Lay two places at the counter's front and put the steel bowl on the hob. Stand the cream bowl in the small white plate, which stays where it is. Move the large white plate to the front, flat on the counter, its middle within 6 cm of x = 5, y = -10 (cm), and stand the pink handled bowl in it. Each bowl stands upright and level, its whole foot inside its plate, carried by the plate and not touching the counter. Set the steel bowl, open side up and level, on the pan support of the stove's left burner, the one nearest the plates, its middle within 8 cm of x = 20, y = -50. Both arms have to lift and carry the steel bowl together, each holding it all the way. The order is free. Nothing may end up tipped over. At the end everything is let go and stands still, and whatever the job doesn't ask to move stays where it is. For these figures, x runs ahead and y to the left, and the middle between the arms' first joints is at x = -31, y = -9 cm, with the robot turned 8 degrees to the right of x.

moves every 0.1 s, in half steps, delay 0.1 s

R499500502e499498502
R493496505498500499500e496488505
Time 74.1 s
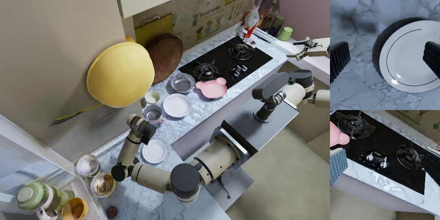C557 R674672467449560562551464578076e728656364 L463750347500600499578501562075e448714306

R486494512498502496500e491476508
R478492515498504496500e486466512
R469492519497502495500e481458518
R460492524496502492500e476446527
R450494527493502492500e469440532
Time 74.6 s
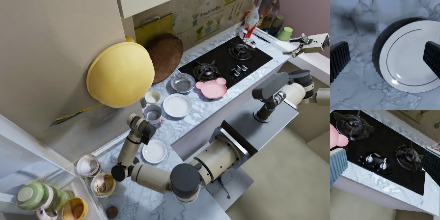C557 R668670471453563561551463578076e724648368 L463750347500600499578501562075e448714306

R438498530493502492500e463436540
R427502531493500492500e458434546
R415510529491498493500e452432554
R405522529488498493500e444434563
R395532526487498494500e439438569
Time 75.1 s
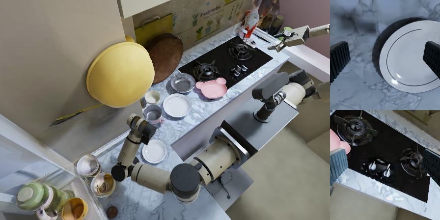C557 R647670479457571556549466580076e713630381 L463750347500600499578501562075e448714306

R387542520485496496500e435444576
R380554512481496498500e428450583
R375566505479496501500e425458591
R374578494476496501500e422468594
R376586483472498503500e419480599
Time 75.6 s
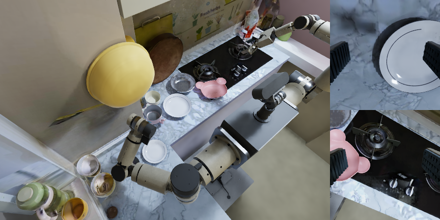C557 R614684483456580542546480586076e694617403 L463750347500600499578501562075e448714306

R376592473469498506500e419492599
R379596462467500507500e417504600
R387598453464504507500e420516600
R396598445464506507500e423526597
R402594440461508507500e426536592
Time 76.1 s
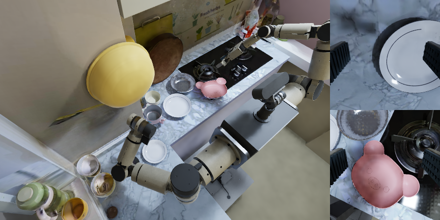C557 R580710473451585517548511587076e672617430 L463750347500600499578501562075e448714306

R410588436459510506500e430546588
R420582436459512506500e438552581
R429576438462514506500e444556573
R438570440463516504500e450560565
R445562444465518503500e455562559
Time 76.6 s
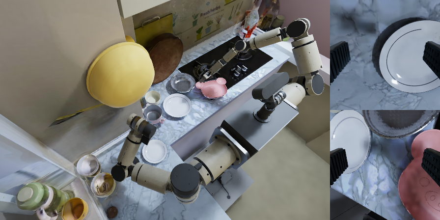C557 R559730458446584493555542572076e655628451 L463750347500600499578501562075e448714306

R455554451466518501500e462560551
R460546458469516501500e466556542
R467542464474514500500e473552534
R475534470477512500500e478546528
R480526477481512498500e484536520
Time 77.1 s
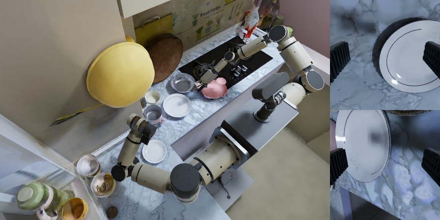C557 R545745444442578476565562544076e645645465 L463750347500600499578501562075e448714306

R486520486488508498500e489526514
R493510492494504501500e494514508
R497502498e499504502
R500500500
hold
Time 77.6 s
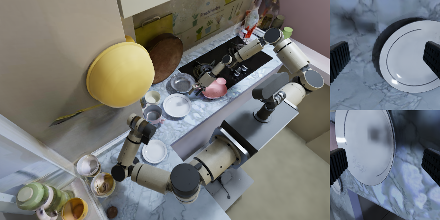C557 R543749441441576473567565535076e642650468 L463750347500600499578501562075e448714306

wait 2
R498510499500500500460
R495520496500500500460
R497524495500500500460
R497524495500500500472
R494522495498498499487
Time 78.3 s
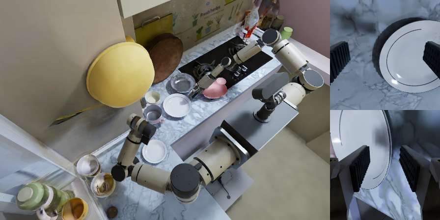C557 R542753441441576473567565535030e641654469 L463750347500600499578501562075e448714306

R494520495500498500495
R491520495
R488520493
R491516495
R494510495
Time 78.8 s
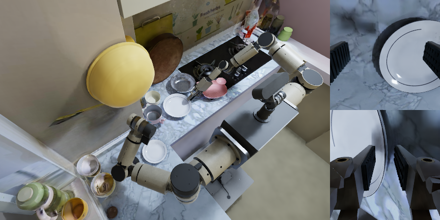C557 R540758439441576473567565536021e638659470 L463750347500600499578501562075e448714306

R492510497
R492510497
R495506496500500500478
R498502499500500500478
R500500500500500500489
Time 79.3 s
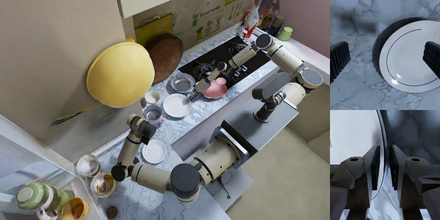C557 R538761438441576473567565536007e636661470 L463750347500600499578501562075e448714306

hold
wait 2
R507498495
R510496490
R507496491
R509496492
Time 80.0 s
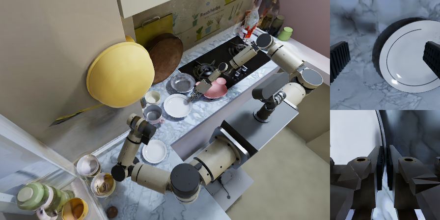C557 R539760437441576473567565536004e637661471 L463750347500600499578501562075e448714306

R509494492
R506494492
R505496494
R508490493
R510484490
